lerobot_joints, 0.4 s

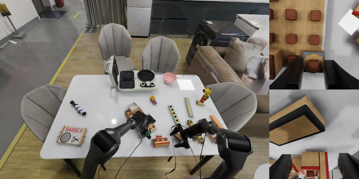R joints -12 104 -48 46 59 42, 268 -209 34, -4 61 -79, -100 -9 -1, 59. L joints -44 119 -87 -5 54 18, 319 -6 43, 7 -13 -99, -83 -55 1, 25. Camera -74 79 875, 69 -4 -73, -3 -100 2
{"right_j1.pos": -12.4, "right_j2.pos": 103.9, "right_j3.pos": -47.9, "right_j4.pos": 45.6, "right_j5.pos": 58.7, "right_j6.pos": 41.6, "right_grip.pos": 70, "left_j1.pos": -43.9, "left_j2.pos": 118.5, "left_j3.pos": -87.2, "left_j4.pos": -4.6, "left_j5.pos": 54.0, "left_j6.pos": 17.8, "left_grip.pos": 30}

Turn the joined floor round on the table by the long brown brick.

{"right_j1.pos": -12.4, "right_j2.pos": 103.9, "right_j3.pos": -47.9, "right_j4.pos": 45.6, "right_j5.pos": 58.7, "right_j6.pos": 41.6, "right_grip.pos": 70, "left_j1.pos": -43.6, "left_j2.pos": 114.0, "left_j3.pos": -88.8, "left_j4.pos": -2.9, "left_j5.pos": 58.3, "left_j6.pos": 12.6, "left_grip.pos": 42}
